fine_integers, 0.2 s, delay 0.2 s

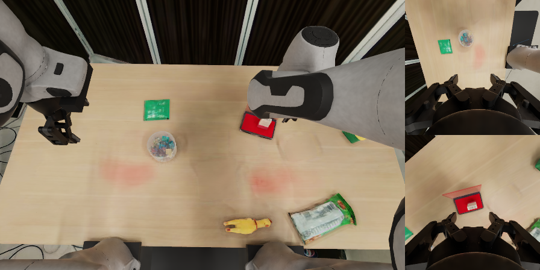R 461 -244 131, 0 0 -100, -53 -85 0, 85. L 330 261 320, -2 1 -100, -100 0 2, 85. Camera 116 -22 793, 37 0 -93, 2 -100 1
46113,-24392,13072,30164,-8658,81,8489,32993,26106,32011,22169,-22206,-325,8488

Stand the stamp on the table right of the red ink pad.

46359,-24373,11930,30831,-5979,29,8489,32991,26106,32010,22169,-22206,-325,8487
